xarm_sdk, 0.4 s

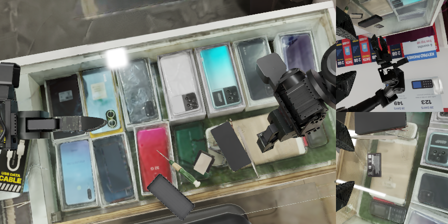R 266 -282 50, -17 -4 -99, 21 -98 0, 56. L 359 91 181, -17 -99 -3, -17 0 99, 58. Camera 156 3 1054, 22 -5 -97, -20 -98 0
right.set_servo_cartesian([266.3, -282.1, 50.5, -179.9, 9.9, 12.4])
right.set_gripper_position(504)
left.set_servo_cartesian([358.7, 91.3, 180.9, 91.7, -9.8, -9.9])
left.set_gripper_position(524)

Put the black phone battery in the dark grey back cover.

right.set_servo_cartesian([272.1, -281.7, 44.2, -179.9, 9.9, 12.1])
right.set_gripper_position(572)
left.set_servo_cartesian([358.7, 91.4, 180.7, 91.8, -9.8, -9.9])
left.set_gripper_position(526)
